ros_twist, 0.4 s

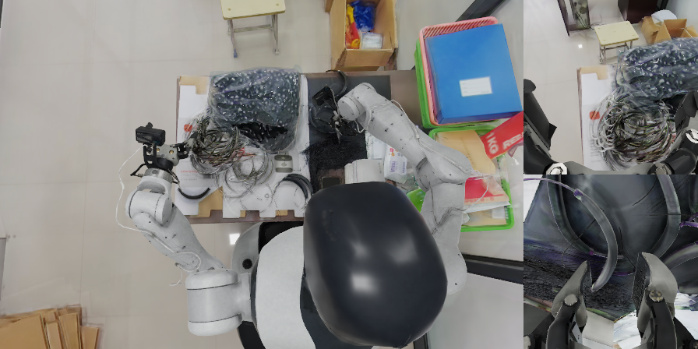R 502 -205 53, 7 4 -100, 54 -84 0, 41. L 455 341 328, 93 -26 -26, -26 -96 2, 120. Camera 141 121 1227, 16 -2 -99, -11 -99 0

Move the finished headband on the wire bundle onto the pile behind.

right_twist: {linear: {x: 0.000, y: -0.002, z: -0.041}, angular: {x: -0.05, y: 0.10, z: -0.01}}
right_gripper: {position: 0.040}
left_twist: {linear: {x: 0.000, y: 0.000, z: 0.000}, angular: {x: 0.00, y: 0.00, z: 0.00}}
left_gripper: {position: 0.120}
